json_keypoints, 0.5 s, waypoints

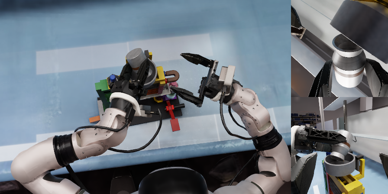R 316 -66 332, 42 87 26, 91 -42 -6, 82. L 347 29 330, 91 -38 -15, 23 78 -58, 42. Camera 86 37 952, 28 -3 -96, -10 -100 0
{"right": {"points": [265.9, -170.6, 300.0, 270.1, -44.9, 334.8, 362.7, -87.9, 328.5]}, "left": {"points": [237.3, 75.1, 348.4, 353.8, 53.3, 312.3, 339.6, 5.2, 347.9]}}

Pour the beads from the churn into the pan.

{"right": {"points": [265.9, -170.6, 300.0, 270.0, -44.9, 334.8, 362.8, -88.1, 328.6]}, "left": {"points": [238.1, 76.3, 348.0, 350.4, 39.5, 324.8, 345.9, 23.9, 336.5]}}
